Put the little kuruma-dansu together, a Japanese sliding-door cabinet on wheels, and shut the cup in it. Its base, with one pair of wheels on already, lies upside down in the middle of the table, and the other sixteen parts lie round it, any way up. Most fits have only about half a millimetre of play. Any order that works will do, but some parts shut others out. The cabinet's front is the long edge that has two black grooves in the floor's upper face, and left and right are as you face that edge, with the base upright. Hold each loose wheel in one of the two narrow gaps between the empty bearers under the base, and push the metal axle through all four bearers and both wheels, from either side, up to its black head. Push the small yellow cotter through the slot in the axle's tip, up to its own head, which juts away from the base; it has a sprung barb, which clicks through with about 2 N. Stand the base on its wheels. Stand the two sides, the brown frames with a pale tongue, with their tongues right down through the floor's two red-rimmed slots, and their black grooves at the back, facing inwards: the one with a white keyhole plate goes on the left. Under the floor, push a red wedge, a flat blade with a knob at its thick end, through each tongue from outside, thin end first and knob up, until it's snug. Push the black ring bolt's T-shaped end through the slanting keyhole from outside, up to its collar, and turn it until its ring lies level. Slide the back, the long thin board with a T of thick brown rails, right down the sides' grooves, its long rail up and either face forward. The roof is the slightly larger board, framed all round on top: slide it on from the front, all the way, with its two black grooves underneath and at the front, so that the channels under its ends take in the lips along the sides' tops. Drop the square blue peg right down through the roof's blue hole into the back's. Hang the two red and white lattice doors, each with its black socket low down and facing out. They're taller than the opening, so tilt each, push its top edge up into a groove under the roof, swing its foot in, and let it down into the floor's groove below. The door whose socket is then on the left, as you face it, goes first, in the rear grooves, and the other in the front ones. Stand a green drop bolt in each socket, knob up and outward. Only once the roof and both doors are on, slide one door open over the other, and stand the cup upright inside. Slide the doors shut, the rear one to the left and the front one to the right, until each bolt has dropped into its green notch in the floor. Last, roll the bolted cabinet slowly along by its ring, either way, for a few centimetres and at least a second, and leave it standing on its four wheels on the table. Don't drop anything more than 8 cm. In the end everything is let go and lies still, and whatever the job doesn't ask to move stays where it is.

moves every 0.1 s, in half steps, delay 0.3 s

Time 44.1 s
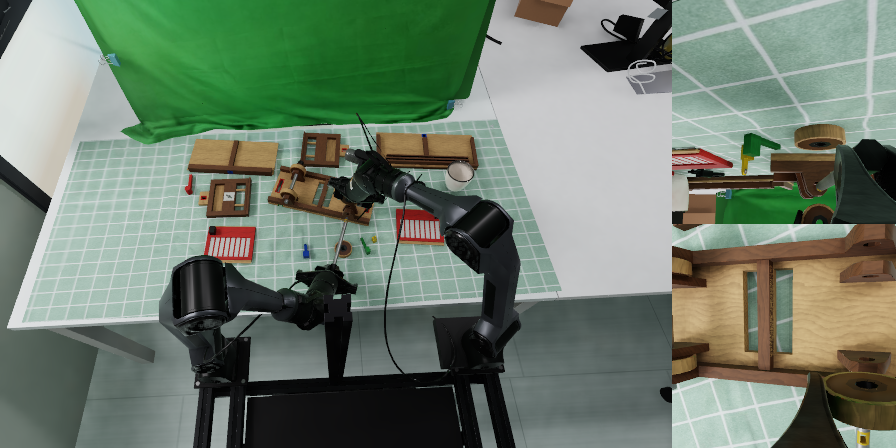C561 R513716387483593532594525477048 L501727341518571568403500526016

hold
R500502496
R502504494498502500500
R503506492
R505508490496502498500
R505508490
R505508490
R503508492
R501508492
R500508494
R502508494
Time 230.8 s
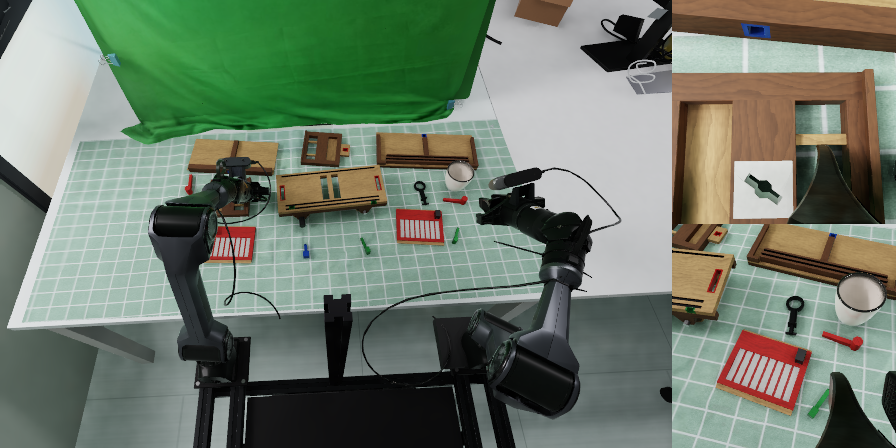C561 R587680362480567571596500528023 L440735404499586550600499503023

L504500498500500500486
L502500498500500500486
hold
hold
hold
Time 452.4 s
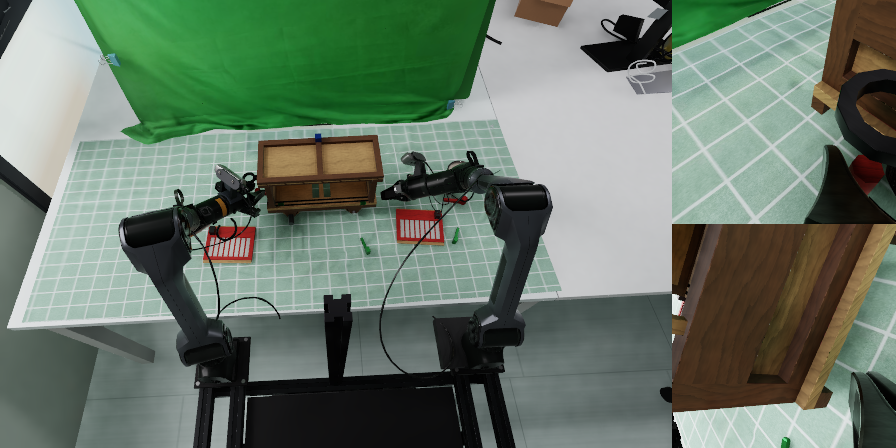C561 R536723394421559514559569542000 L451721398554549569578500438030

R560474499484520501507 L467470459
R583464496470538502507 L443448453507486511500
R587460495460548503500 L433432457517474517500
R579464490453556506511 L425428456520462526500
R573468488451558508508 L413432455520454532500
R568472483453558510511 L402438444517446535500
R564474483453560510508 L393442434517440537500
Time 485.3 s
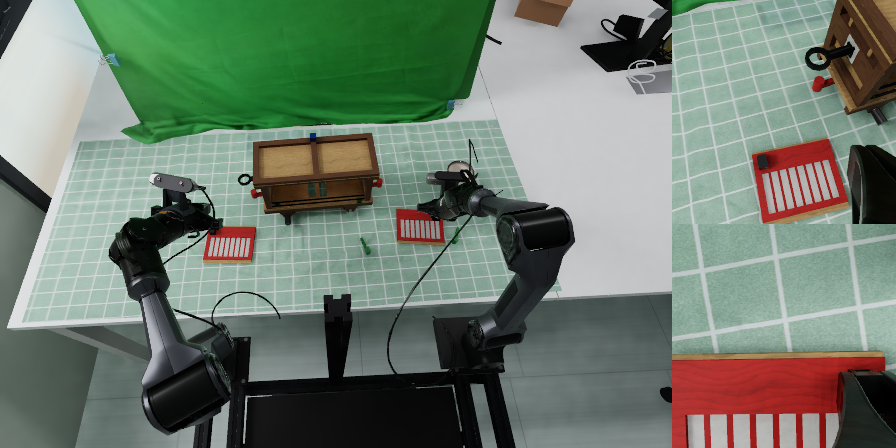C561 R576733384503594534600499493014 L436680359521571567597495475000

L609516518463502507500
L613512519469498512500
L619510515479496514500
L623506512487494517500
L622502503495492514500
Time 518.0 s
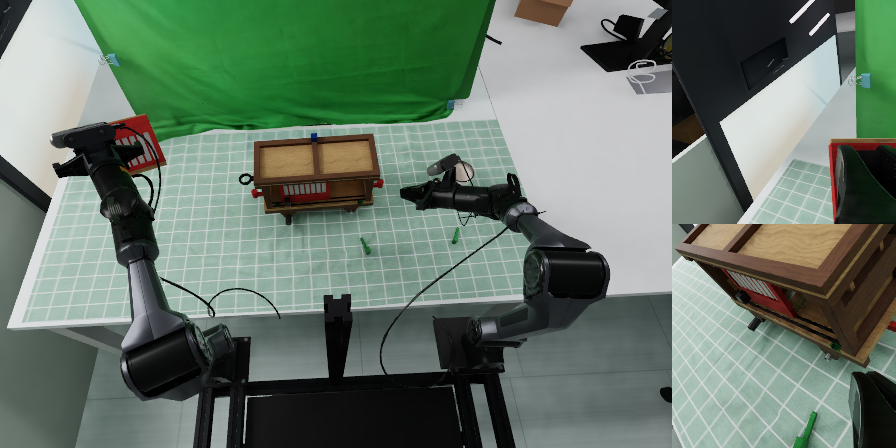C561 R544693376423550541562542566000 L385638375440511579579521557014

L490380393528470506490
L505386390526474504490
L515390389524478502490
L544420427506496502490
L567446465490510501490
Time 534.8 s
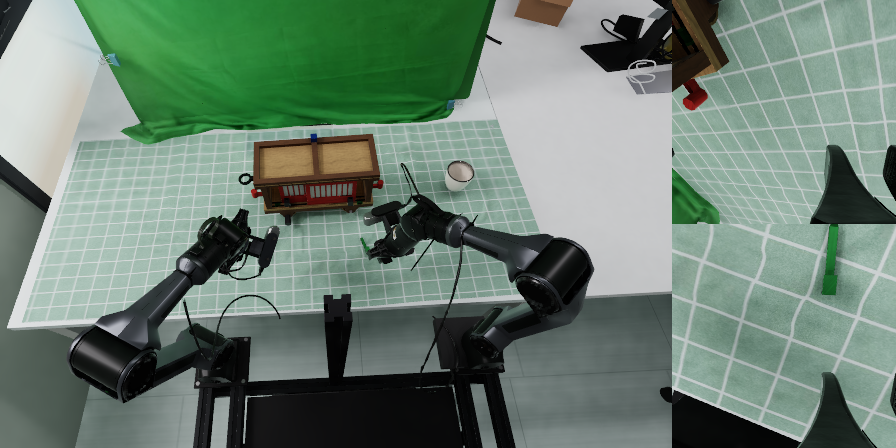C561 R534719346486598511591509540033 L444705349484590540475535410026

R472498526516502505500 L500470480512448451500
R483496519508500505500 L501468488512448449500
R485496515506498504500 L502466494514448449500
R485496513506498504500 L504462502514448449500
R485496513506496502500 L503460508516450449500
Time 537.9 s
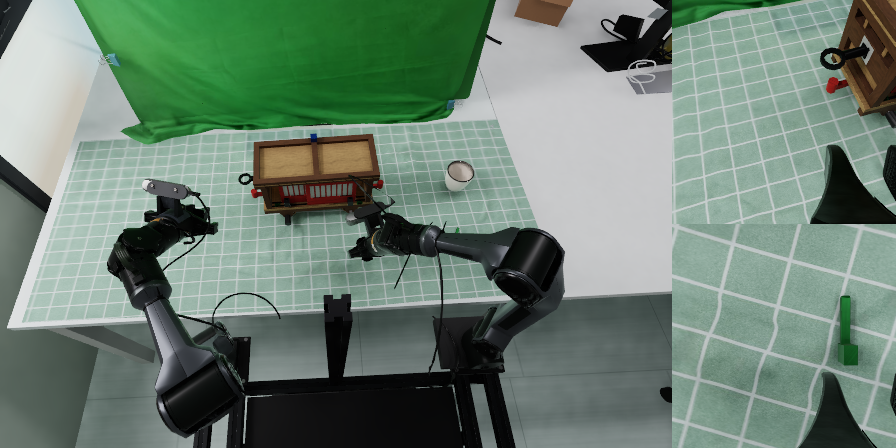C561 R525725354489594531594499535033 L430679357515567573598500479026

R503530510
R503524508
R504520506
R504518506
R506520506
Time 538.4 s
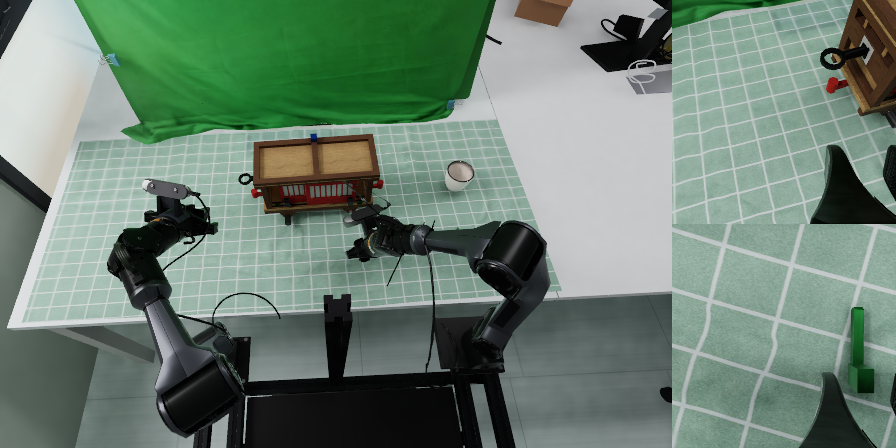C561 R524731356489594532593499535033 L430679357515567573598500479026

R506514504
R506514504
R506514504
R506514504
R506510502
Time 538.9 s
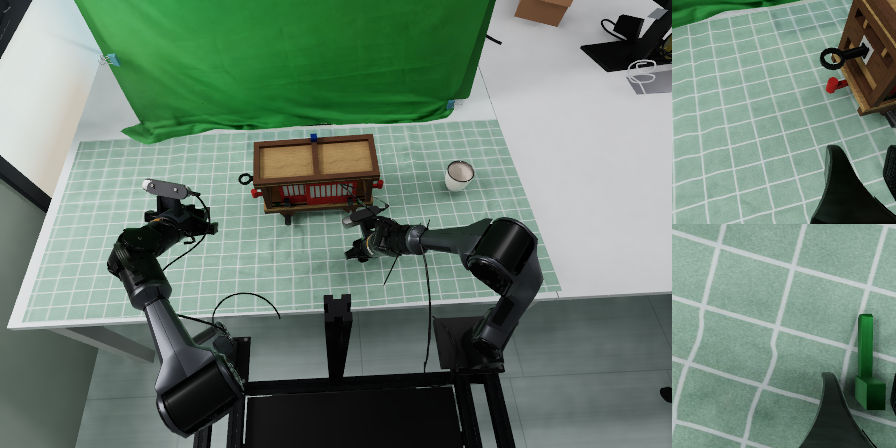C561 R524734357489594532593499535033 L430679357515567573598500479026

R506506502
R508504503
R508504503
R508504501
R506504500
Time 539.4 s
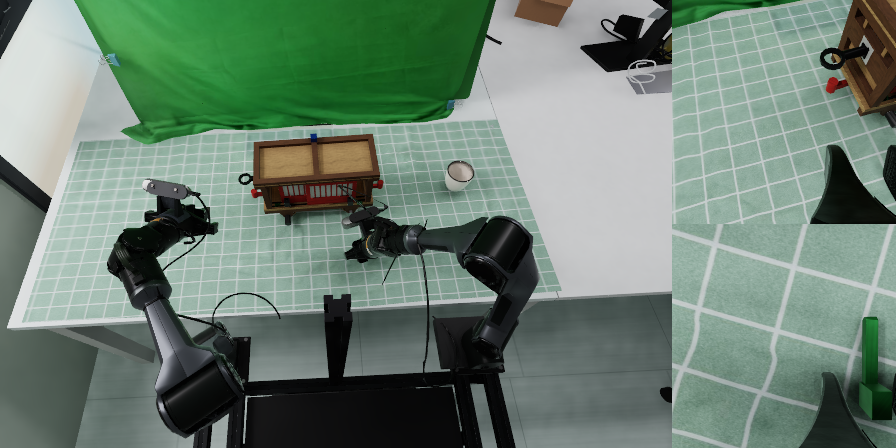C561 R524735358489594532594499535033 L430679357515567573598500479026

R506502500
R504502500
hold
hold
hold
hold
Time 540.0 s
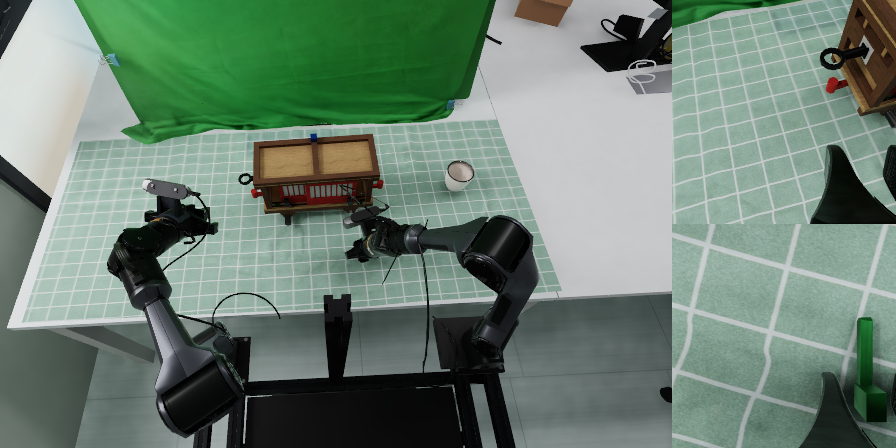C561 R524736358489594532594499535033 L430679357515567573598500479026

R500500500500500500467
R500500500500500500467
R500500500500500500482
R500500500500500500491
R500500500500500500491
R500500500500500500491
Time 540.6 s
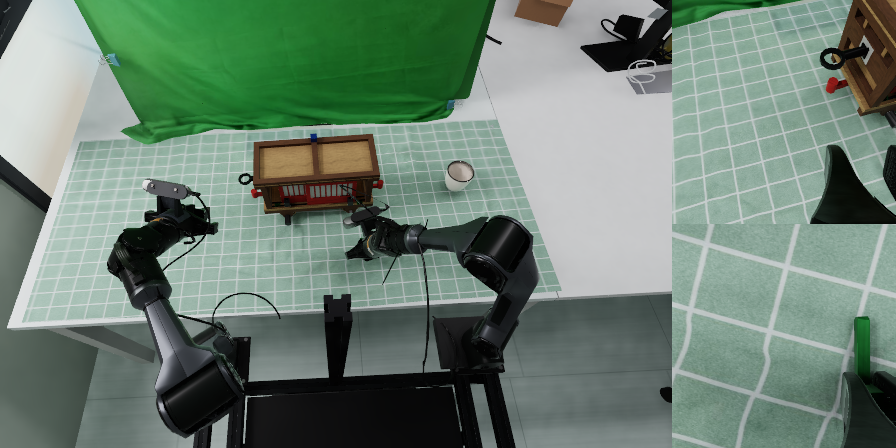C561 R524736358489594532594499535010 L430679357515567573598500479026

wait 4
R500468500
R500438500
R513424493505482490491
R521424486508466479491
R530446480510448469491
R532462478513440463491
R531474482515436461491
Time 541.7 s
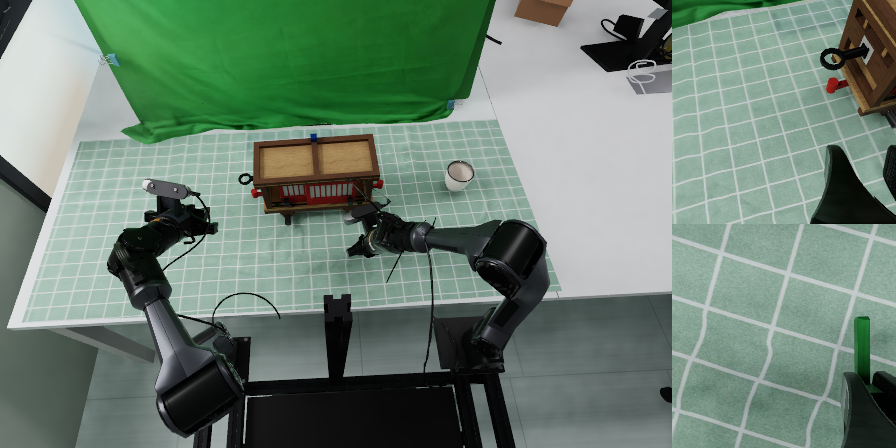C561 R526727357490594533591495542010 L430679357515567573598500479026

R531482484515436459491
R527484492513436457491
R520482500513436457491
R512480507515436457491
R505480510515436457491
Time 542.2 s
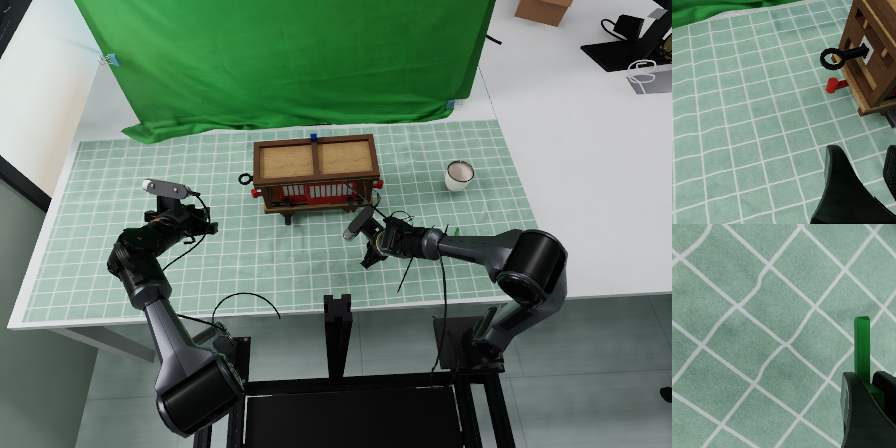C561 R532723354499592538561470574010 L430679357515567573598500479026

R497478516516438455491
R490478519516438453491
R482476525516440453491
R478476526516440453491
R474474528518440453491
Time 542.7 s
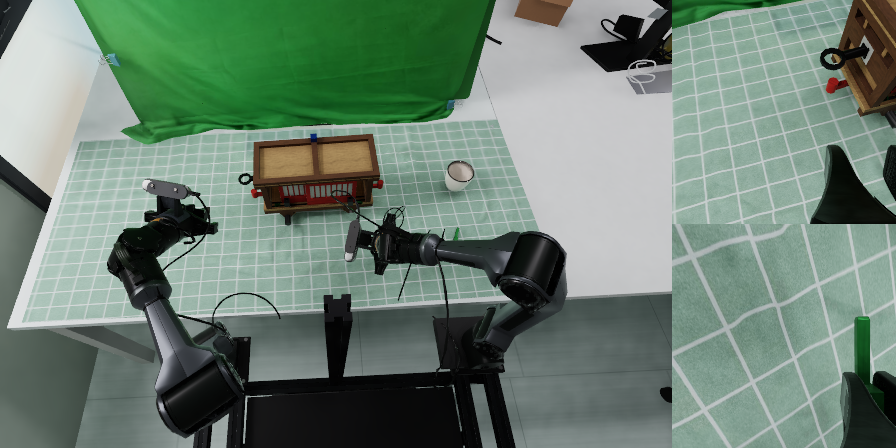C561 R532720356506588548512452587010 L430679357515567573598500479027

R470472530518442451491
R463470531520442451491
R457468533520444449491
R449466534522446450491
R441464536522446450491
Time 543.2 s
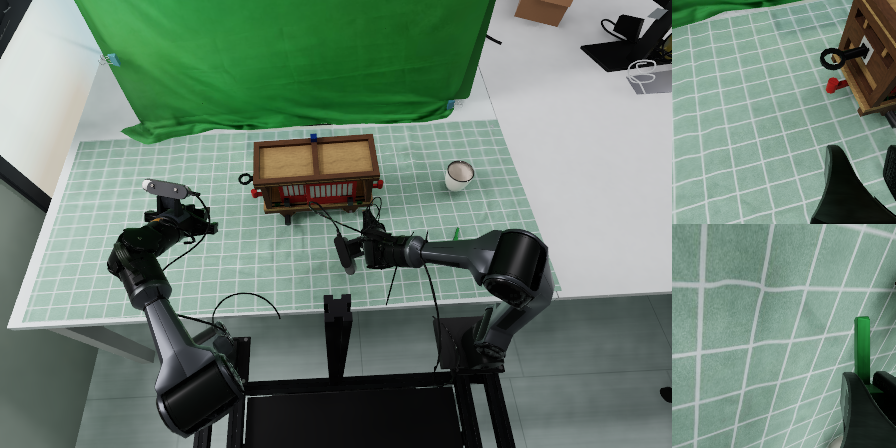C561 R527717361510581558464448578010 L430679357515567573598500479026

R431460537524448450491
R423456538526448450491
R407452539530450450491
R395450540532450450491
R387450535534456454491
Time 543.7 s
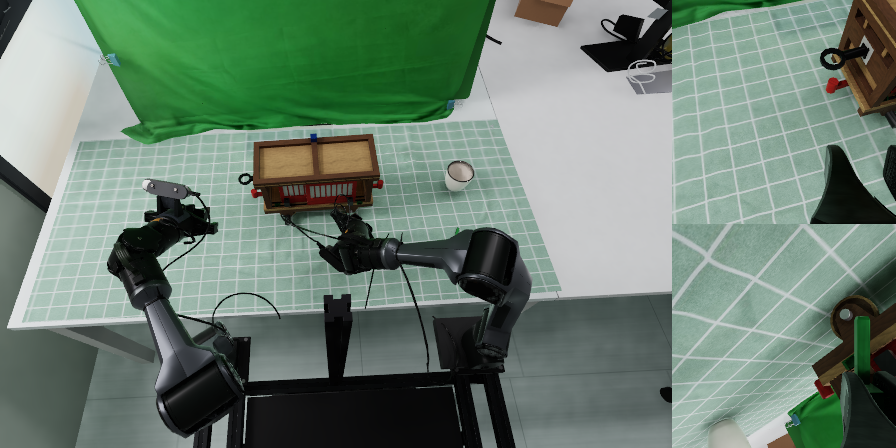C561 R515713368509569572422459548010 L430679357515567573598500479027

R387450533533462460491
R396454528533470466491
R404458525530476472491
R412462523528480474491
R416466524528482476491
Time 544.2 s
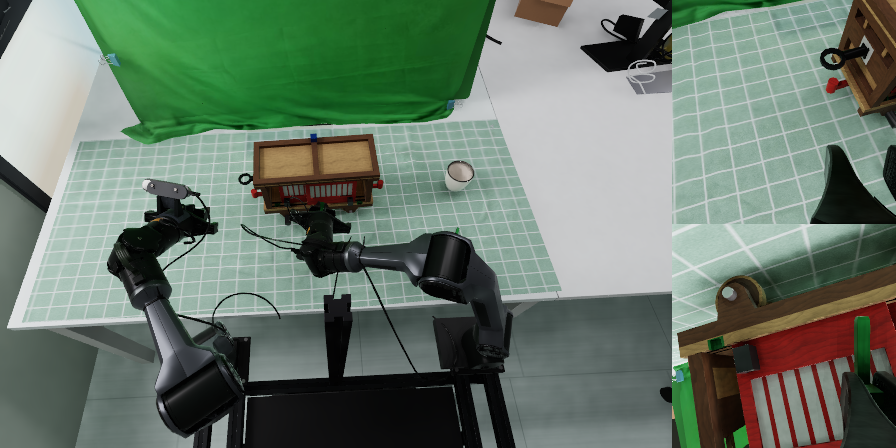C561 R492707376500552586402481511010 L430679357515567573598500479027

R434474527526486480491
R449482532521490486491
R472484522515496491491
R489482511508500497491
R499482508506504498491
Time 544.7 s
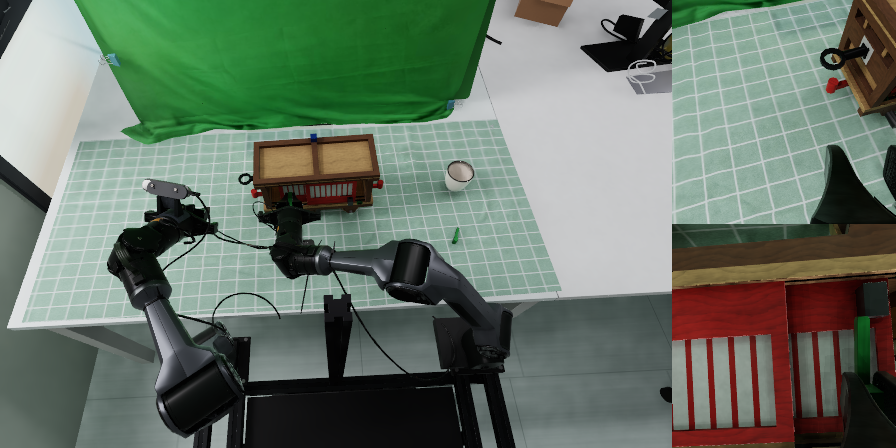C561 R473704381492537593400498492010 L430679357515567573598500479027

R504482506506504500491
R506482506506504500491
R506482506504504500491
R506484506
R506486504
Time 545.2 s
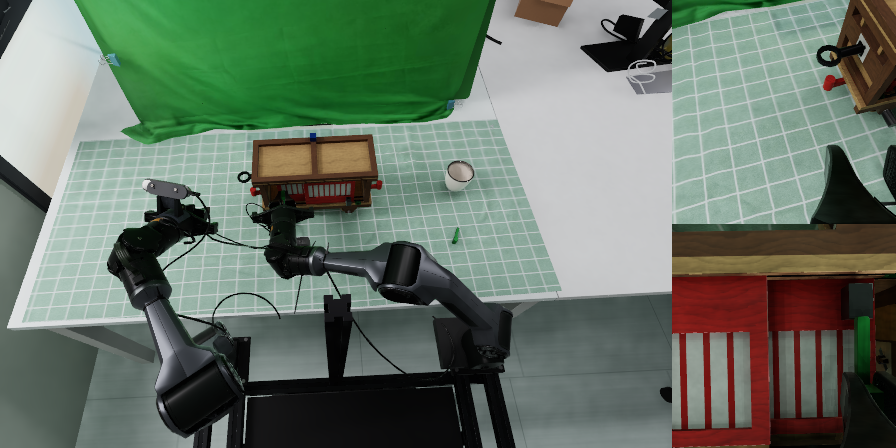C561 R471704382491535593400500490010 L430679357515567573598500479027

R502494502
hold
hold
hold
hold
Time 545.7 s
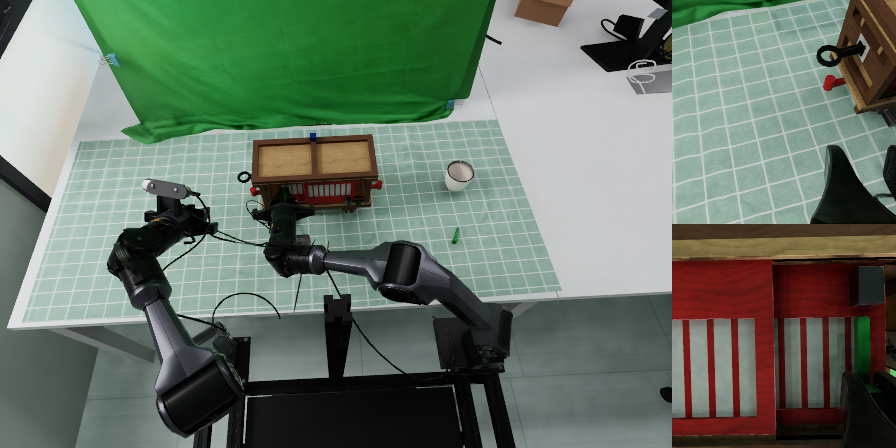C561 R471702383493534594400500492010 L430679357515567573598500479027

L526500498499506490493
L552500498498512480493
L587500495494522467486
L609502490489528457489
L613504489482530452490
L609506490478530450494
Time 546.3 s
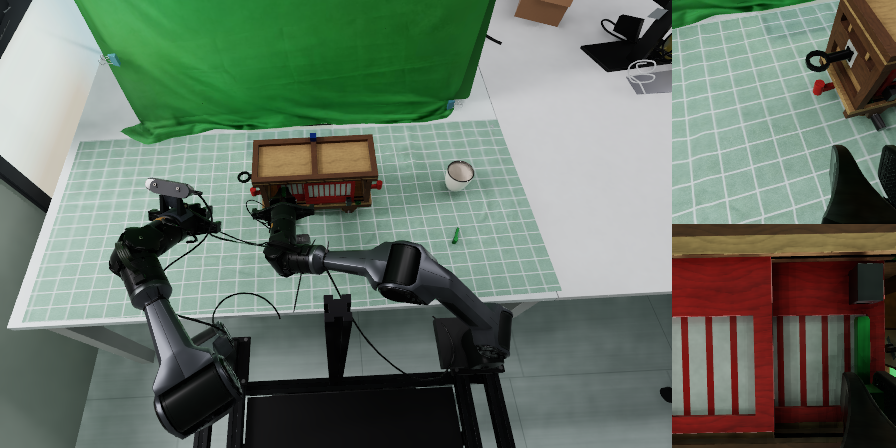C561 R471702383493534594400500492010 L436678358523565573597493475015

L589506495477526456494
L568504499479522462500
L542500499486514477500
L522498496493510489500
L512496495498506496500
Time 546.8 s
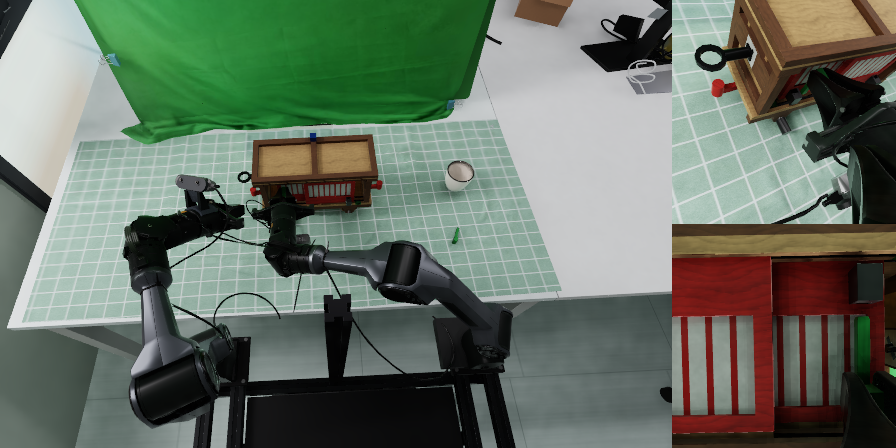C561 R471702383493534594400500492010 L455680358554561558584461462000

L511496493
L508496495
L509498493
L506498494
L504498496
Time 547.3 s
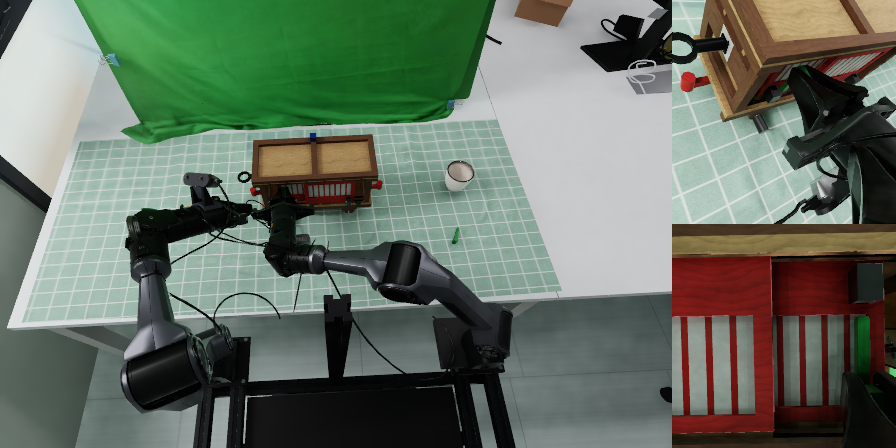C561 R471702383493534594400500492010 L457680358558560554581456462000

hold
hold
hold
hold
R498502502
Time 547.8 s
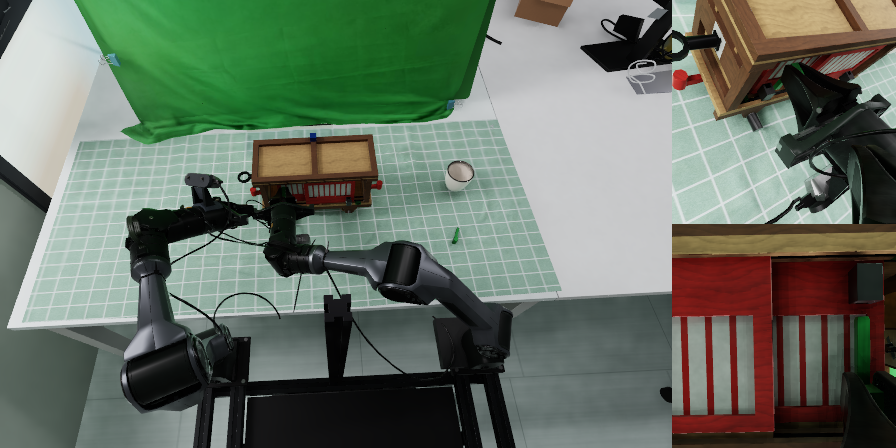C561 R471702383493534594400500492010 L457680358560560553580455461000

R496504506502502500491
R495506508
R497508510500504500491
R501504508
R506500506
R508500507
R508500507
R506500506
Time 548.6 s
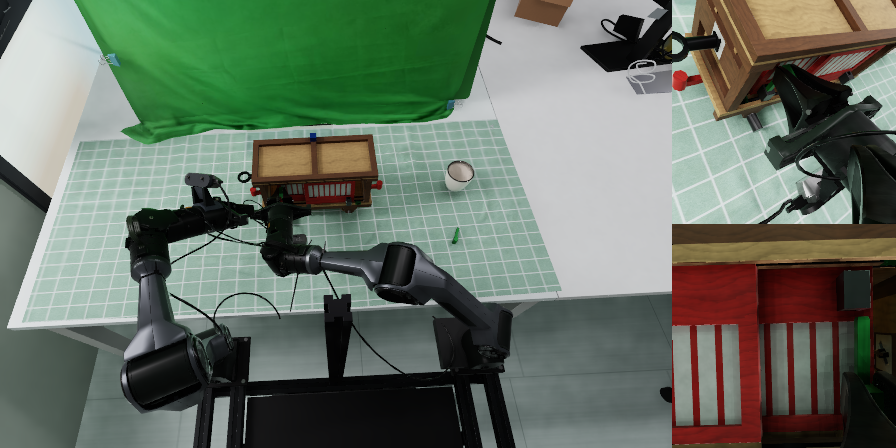C561 R469703384493534594400499492010 L458680358560560553580455461000

R506500504
hold
hold
hold
hold
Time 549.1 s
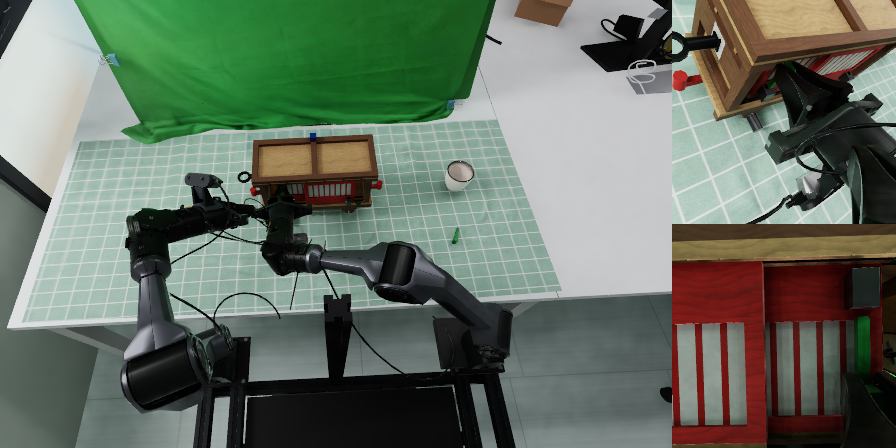C561 R470703385494533594400500494010 L458680358560560553580455461000

R500504500
R500508500
R500510500502500498491
R500514502
R500514500
R500512500
R500516500
R500518500
R500518500
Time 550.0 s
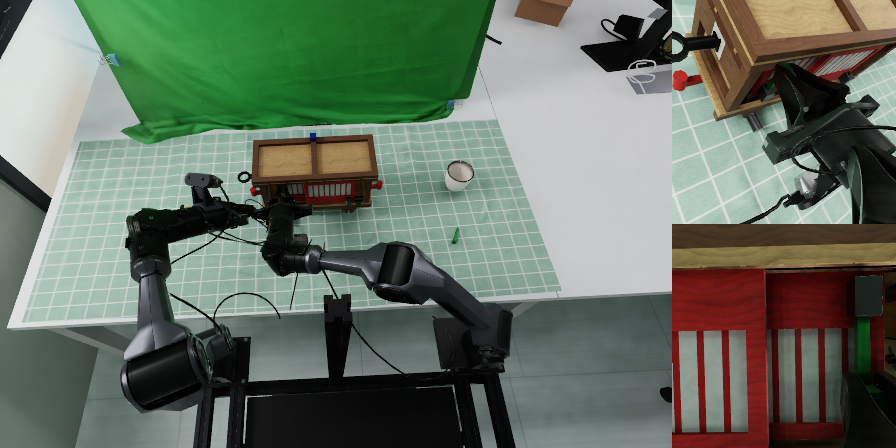C561 R470704385495533594400500494010 L458680358560560553580455461000

R500518500
R500518500
R500518498
R500516498
R500514498
